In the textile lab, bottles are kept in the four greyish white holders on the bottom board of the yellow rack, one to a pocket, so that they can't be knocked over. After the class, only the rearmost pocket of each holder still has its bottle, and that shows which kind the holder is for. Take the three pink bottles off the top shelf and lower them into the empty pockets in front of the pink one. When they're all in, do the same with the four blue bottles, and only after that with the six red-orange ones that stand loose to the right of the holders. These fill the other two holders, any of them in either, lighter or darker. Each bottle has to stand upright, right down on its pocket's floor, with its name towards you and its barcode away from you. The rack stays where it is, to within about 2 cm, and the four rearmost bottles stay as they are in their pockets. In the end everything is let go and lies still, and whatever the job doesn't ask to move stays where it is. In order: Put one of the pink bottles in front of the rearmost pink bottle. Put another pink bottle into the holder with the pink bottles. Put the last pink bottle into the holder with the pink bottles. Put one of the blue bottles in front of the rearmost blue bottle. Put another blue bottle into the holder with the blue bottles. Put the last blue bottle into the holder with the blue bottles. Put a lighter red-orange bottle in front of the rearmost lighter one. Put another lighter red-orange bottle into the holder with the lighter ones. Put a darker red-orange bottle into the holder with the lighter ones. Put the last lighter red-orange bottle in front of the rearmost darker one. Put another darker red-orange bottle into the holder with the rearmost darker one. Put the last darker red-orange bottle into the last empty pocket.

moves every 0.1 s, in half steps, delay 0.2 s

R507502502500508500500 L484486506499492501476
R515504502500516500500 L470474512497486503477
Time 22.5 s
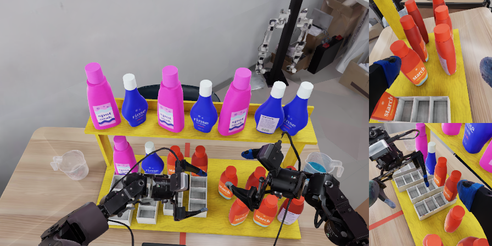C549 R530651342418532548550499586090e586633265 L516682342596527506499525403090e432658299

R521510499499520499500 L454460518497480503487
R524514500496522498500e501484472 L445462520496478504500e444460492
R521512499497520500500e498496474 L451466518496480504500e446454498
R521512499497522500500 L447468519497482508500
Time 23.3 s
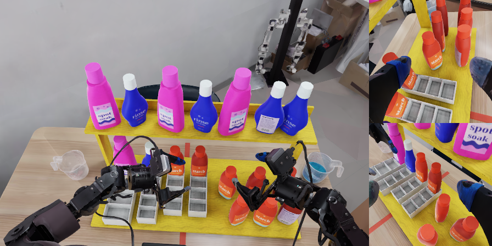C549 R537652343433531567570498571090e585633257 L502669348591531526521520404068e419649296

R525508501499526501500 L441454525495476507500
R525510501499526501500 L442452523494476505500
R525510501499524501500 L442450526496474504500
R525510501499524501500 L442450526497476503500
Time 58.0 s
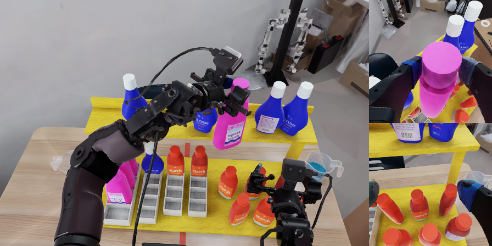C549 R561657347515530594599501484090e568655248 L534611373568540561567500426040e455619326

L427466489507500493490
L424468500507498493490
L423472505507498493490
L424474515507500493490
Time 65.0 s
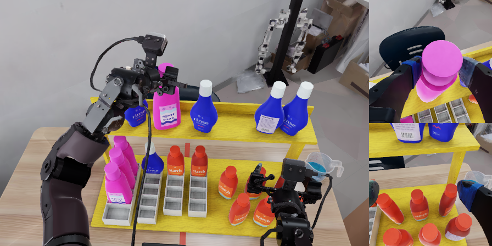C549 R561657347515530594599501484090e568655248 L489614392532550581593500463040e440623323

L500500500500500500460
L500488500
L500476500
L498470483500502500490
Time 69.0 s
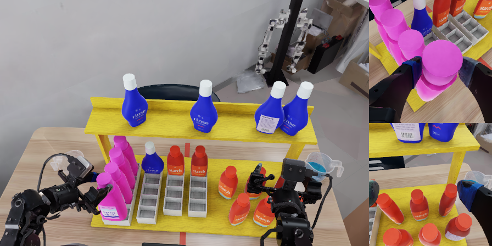C549 R561657347515530594599501484090e568655248 L447669344557555562574499432040e415652260

L498500507
L497502506
L501490507506502495490e489484502
L505480509509502495490e489484502
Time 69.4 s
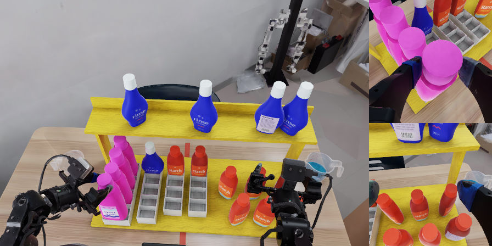C549 R561657347515530594599501484090e568655248 L447671345557554561573500432040e413649260

L503482506506502497490
L501484504
L504484504504500496490
L505482506506500495490
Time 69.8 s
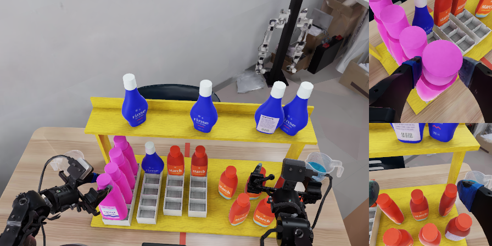C549 R561657347515530594599501484090e568655248 L446672345558553562573500431040e412647260

L504484504504500496490
L503488503
L501494501
hold
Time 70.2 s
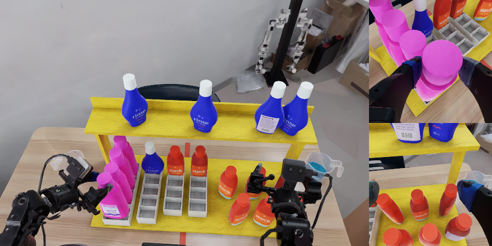C549 R561657347515530594599501484090e568655248 L447670345559551562573500431040e411647260

hold
L500504500
L499508499
L499524499
L499534499e490484498
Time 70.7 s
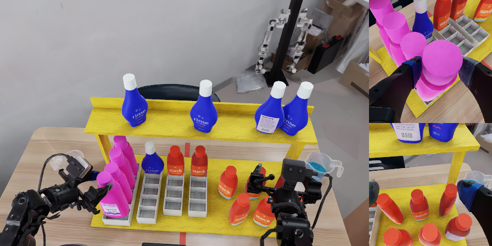C549 R561657347515530594599501484090e568655248 L447670345559551563573500431040e411647260

L501536499e484476501
L499528496
L496522496
L495528494496498504490
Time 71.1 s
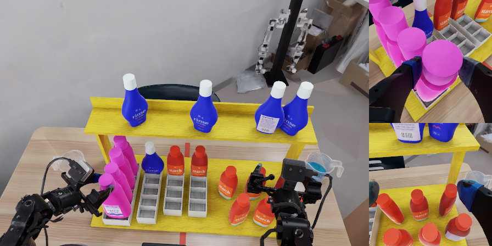C549 R561657347515530594599501484090e568655248 L448673346560548564573500431040e410645260

L496532496496498504490e486476505
L493536495494498505490e483470511
L489542491493500510490
L489546491490500510490
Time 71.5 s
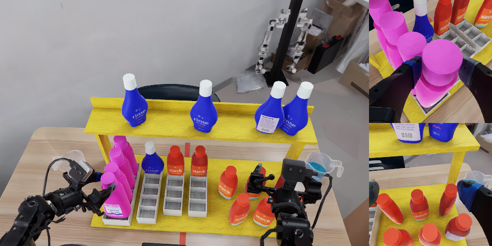C549 R561657347515530594599501484090e568655248 L449673347561545565573500432040e409643261

L488544490490498510490e491486508
L488538490490498510490e491484505
L496512493496502504490
L499508496
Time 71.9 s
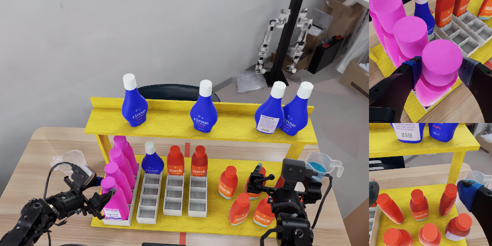C549 R561657347515530594599501484090e568655248 L447678346559548565574500433040e408641262

L499508496
L499508496
L499506496
L497506497
L499506496
L500504497
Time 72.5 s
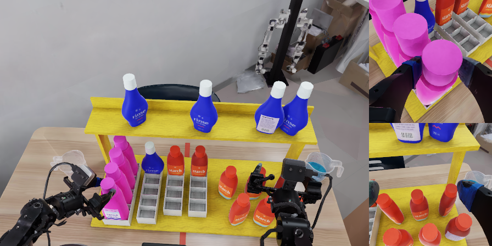C549 R561657347515530594599501484090e568655248 L447679346559549564574500432040e407640263

hold
hold
hold
hold
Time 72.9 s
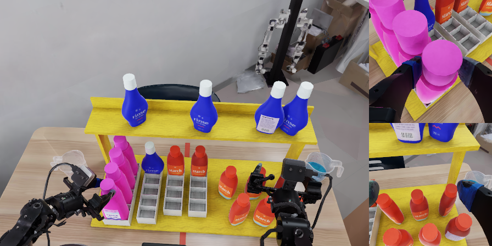C549 R561657347515530594599501484090e568656249 L447680346559550564573500432040e407640263

R498488518501506499469 L500500500500500500528
R497474535504512499469 L500500500500500500528
R490452551509514498480 L497488497500494500524
R487440553509518498500e483532603 L492480494501488501506e489468488
R485444546509514498500e468534592 L492484488500490500500e489466485
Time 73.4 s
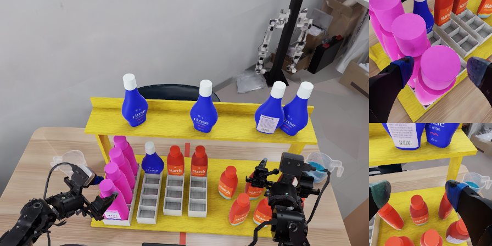C549 R561654350521529593597501477061e568658255 L447678346559549564574500432063e407639262

R481442542510514502500 L491492484497488503500
R483440540508518500500 L485488489499480501500
R478430544510516499500e455504604 L486484488500480497500
R476428544509516498500e438504601 L481490491500476497500
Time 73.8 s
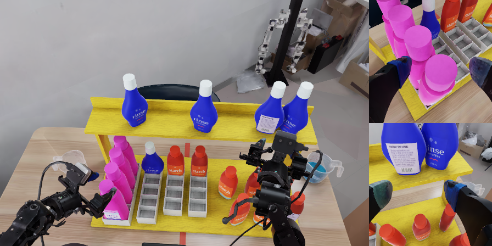C549 R560644358534525591594500465060e564662274 L446672346553546571579502439066e406635260

R476432542507518499500 L476490498500472497500
R476434542509516498500 L479490501502474496500
R477434540509516498500e429480576 L474486507503470497500
R477436540507518499500e417476572 L468484510504466499500
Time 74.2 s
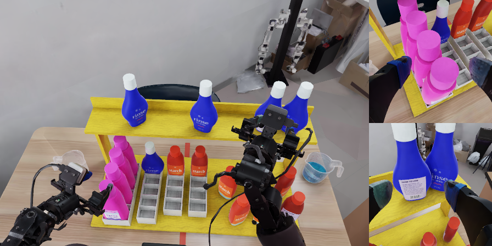C549 R556631366547520586588500452060e555661292 L443668346542543580588501453066e408637254

R481464526503510503500 L470480514506464497500
R493484510 L470480517507462499500
Re470508497 L471478519507464499500
Re465512494 L475478517507468499500
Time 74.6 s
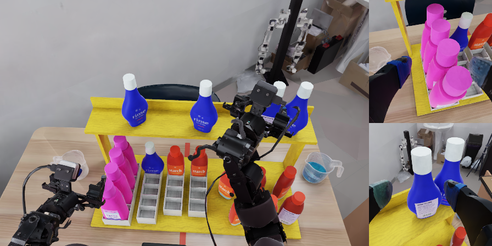C549 R553622372554517582583501445060e543657304 L437664348522540589597501475066e410639251

R500506500 L482486513506480500500
R501506501 L490488512504484499500
L484492512503480500500
L487490512504482502500
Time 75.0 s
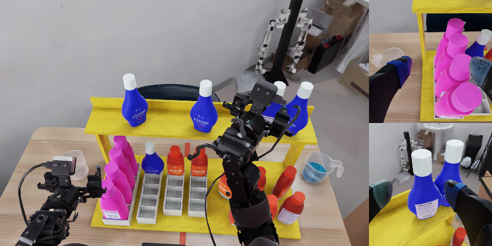C549 R553621372555516582583501445060e540658304 L433660351505535593600500494066e411643253

Re482506495 L488490511504486502500e509522513
Re483506497 L490492510503486500500e511524512
L487492509504484499500
L490492510503486500500
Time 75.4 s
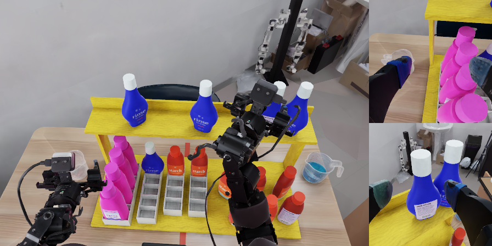C549 R553621372555516582583500445060e539658303 L431658353496533594600501504066e412645256

L491494508501488501500
L496496504e513520505
Le513518499
hold
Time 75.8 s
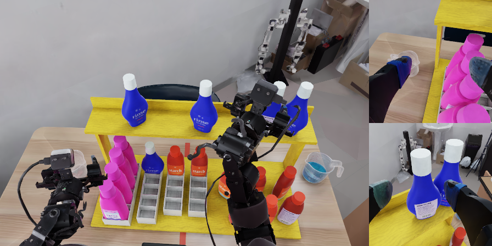C549 R553622372555517582583501444060e538658303 L429657355486531594599501514066e413648258

L497502500
L497504500
L497504500
L497504500
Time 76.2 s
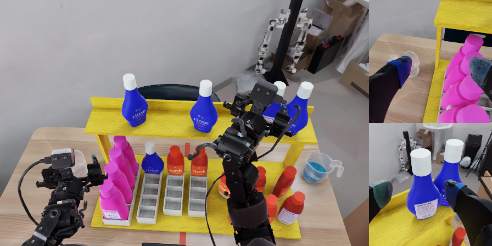C549 R553622372555516582583501444060e538658303 L429656355486531594599501514066e414649259

hold
hold
hold
R515502519
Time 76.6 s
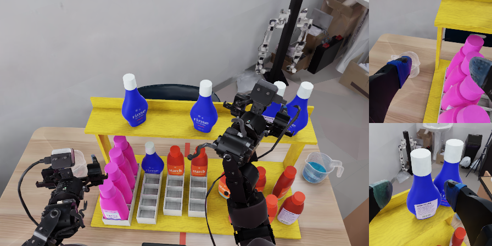C549 R553622372555516582583501444060e538658303 L429656355486531594599501515066e414650259

R525502536
R527504535
R523494528
R520496525
R518496522
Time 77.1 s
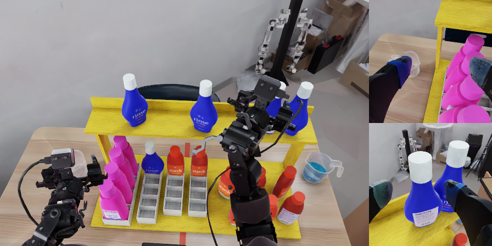C549 R556623377555517582583500445060e539657304 L429656355486531594599501515066e414650259

R516494518
R511494515
R509494513
R509494513
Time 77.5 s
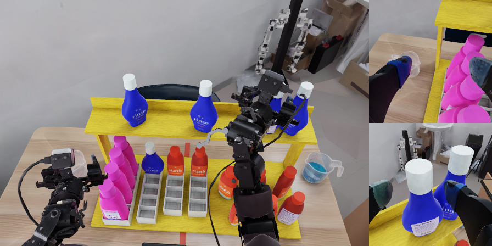C549 R559624382555517582583500445060e540656306 L429656355486531594599501515066e414650259

R512494513
R511492512
R505494506
R503492503
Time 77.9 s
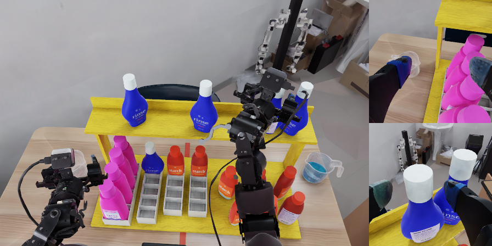C549 R561624385555517582583500444060e540655307 L429656355486531594599501515066e414650259

R501494501
R501494501
R500494500
R500494500
R500494500
hold
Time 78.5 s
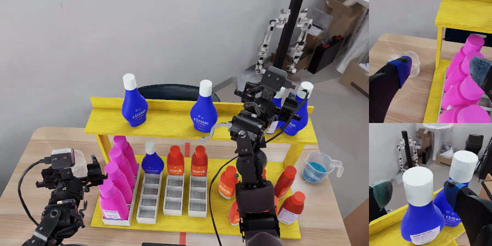C549 R561624385555517582583500444060e541654307 L429656355486531594599501515066e414650259

hold
hold
hold
R500500500501500499460
R500500500501500499460
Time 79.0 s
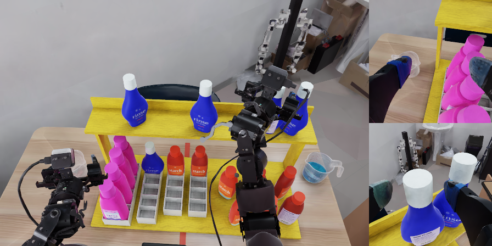C549 R561623385555517582583500444060e541654307 L429656355486531594599501515066e414650259

R500502500500500500460
R500502500500500500469
R500502500500498500469
R500502500500498500469
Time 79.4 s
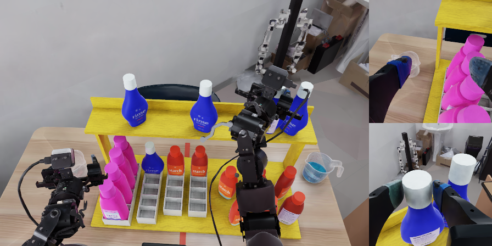C549 R562623385555516582583500444031e541654307 L429656355486531594599501515066e414650259

R500490500
R500480500
R494476484500494500490
R488470470501490499490
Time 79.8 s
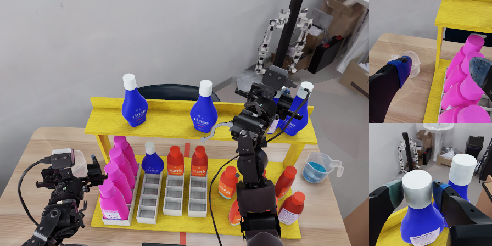C549 R561623385554517582583500445031e541654307 L429656355486531594599501515066e414650259

R481464453506482497490
R478466441506478497490
R473478438504472499490
R471486442506470497490
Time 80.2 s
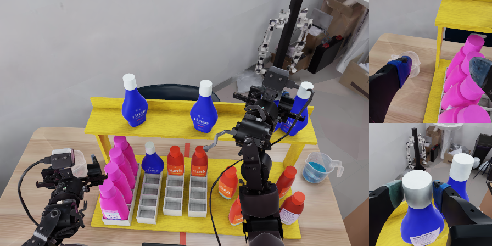C549 R557620379545520587589500454031e543655306 L429656355486531594599501515066e414650259

R469508452506466497490
R468524459504464499490e526534443
R469538466504464499490
R470544471503464497490
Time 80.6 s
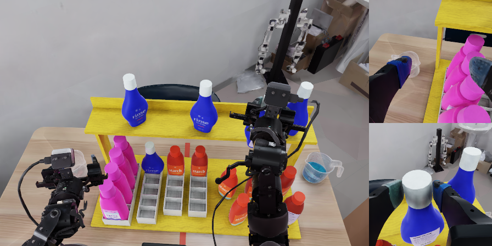C549 R550620369522518596597501477031e546660299 L429656355486531594599501515066e414650259

R470550473504466499490
R471550475503466500490
R471552472501468499490
R471550469501468499490
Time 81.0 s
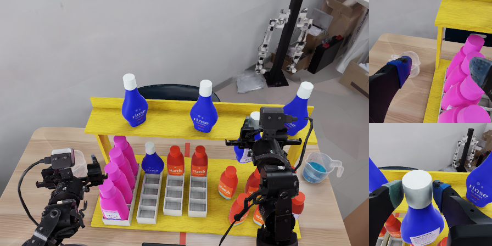C549 R543630364495518598600501505031e549666285 L429656355486531594599501515066e414650259

R469548466503468500490
R470548465503470500490
R470548462501472501490
R470548459500472500490
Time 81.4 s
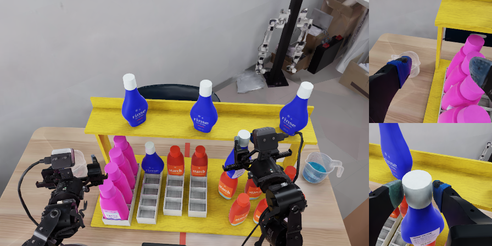C549 R536641358472518594596500528031e550669271 L429656355486531594599501515066e414650259

R472546458501472501490
R473546456501474501490
R475548455501474501490e528478442
R476546454501474501490e539470445
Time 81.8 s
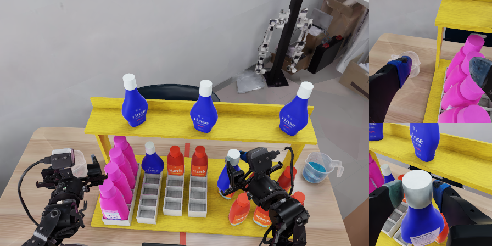C549 R529651350454518587588500547032e552668259 L429656355486531594599501515066e414650259

R475550452499472501490
R474552451499472501490
R481552453500474503490e528472469
R483550453500474503490e544464473
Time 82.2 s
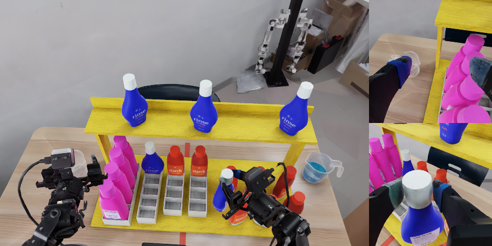C549 R525661341439518577578499562032e556664250 L429656355486531594599501515066e414650259

R485554451500474500490
R485554451499474501490
R488554451497474503490e556458508
R492556453499474501490e552462518
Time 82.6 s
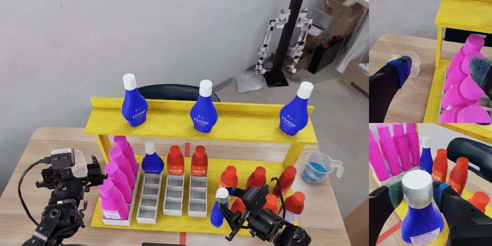C549 R523671333427517566566498575032e563658246 L429656355486531594599501515066e414650259

R496558455499476501490
R497554459499478501490
R498528477500486503490e522486523
R498516486501488504490e524486526
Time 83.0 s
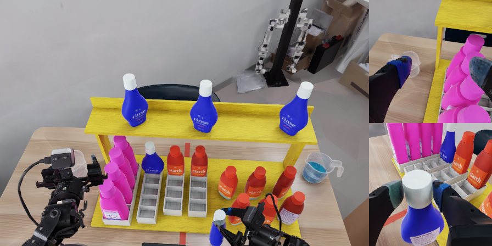C549 R521682324417519553554499584032e571652247 L429656355486531594599501515066e414650259

R498514486504488504490
R498518486503490503490
R498514489500492503490
R499504496501494504490e517488525
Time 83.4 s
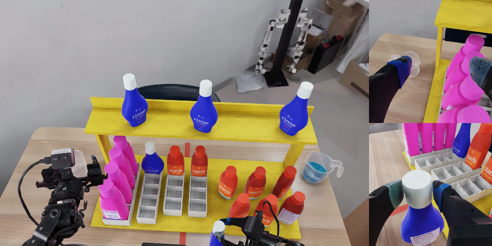C549 R521690319412519544545500590032e574651252 L429656355486531594599501515066e414650259

R499502501504498504490e520486528
R500504503
R498506504
R498504504
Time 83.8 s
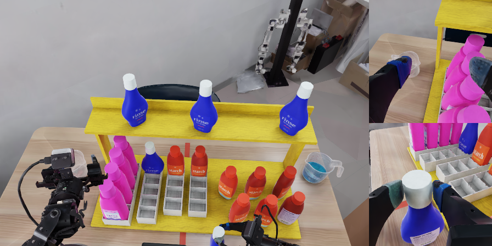C549 R521693317411519541542500591032e576650255 L429656355486531594599501515066e414650259

R497508503e508496523
R496506501e512492525
R499508499
R500506497
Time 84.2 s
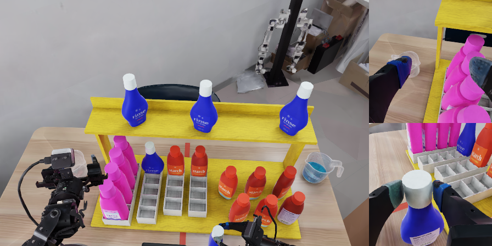C549 R521694318411516542542500591032e576650257 L429656355486531594599501515066e414650259

R501504499
R500504497
R500504497
R500504497
R500504497
R499504499
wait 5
R501502499499498499536 L513504493499508499492
R501502499499498499536 L527510488499516499492
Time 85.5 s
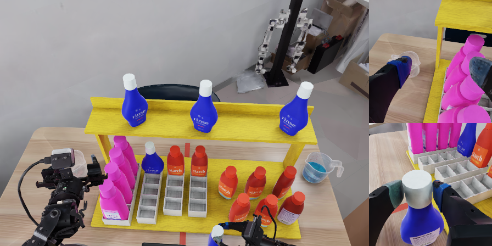C549 R521694318410515542542500591032e577649258 L429656355486531594599501515066e414650258

R511488498500508500531 L543518479500524500495
R521466502503518503512 L553524472499530499500e513496464
R535454503499526501500e536436489 L559528467496534498500e510494464
R544446506497530500500e540418496 L557528467499532499500
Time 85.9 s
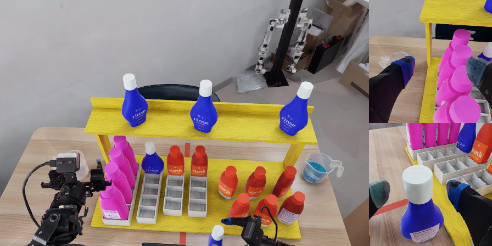C549 R522694318412518544544499590066e578647258 L436658353499531595600501501059e414649255

R548444513497530497500 L556526470499532499500
R545446519496530498500 L554528470497530500500
R533458518499522499500 L538522479499522501500
R530460521497520500500 L536522480497522503500
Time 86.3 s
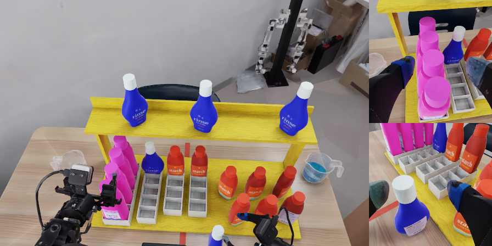C549 R531685320424520562563500577067e585633258 L447663347521531593597500478059e416648250

R538452530497528500500 L542520478499526501500
R531454528500522500500 L539518480499522501500
R527460524497518500500 L538520479499522501500
R537454531497526500500 L546520476499528501500
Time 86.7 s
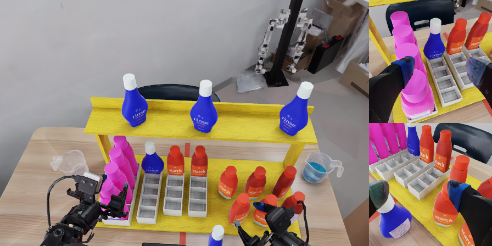C549 R539678325437523574576500565067e588621263 L454666344535531588593500463059e415646249

R530460524497520497500 L538518482499522501500
R531458528499522499500 L538518482500522503500
R540450537500528500500 L545518481501528501500
R533452532501522499500 L539516483500524500500
